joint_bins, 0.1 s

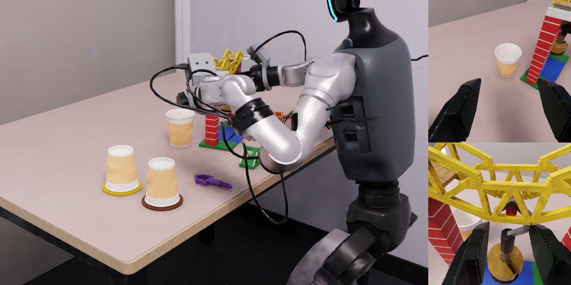R joints -30 0 12 -38 13 65 -10, 350 -22 148, 91 36 -20, 36 -93 -1, 39. L joints -8 56 39 -30 -47 61 -42, 286 196 170, 75 -56 -34, -60 -80 0, 58. Camera -489 1169 564, 55 -75 -37, -80 -60 1

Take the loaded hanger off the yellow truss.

130 129 127 118 129 137 127 124 128 128 128 128 128 128 128 183
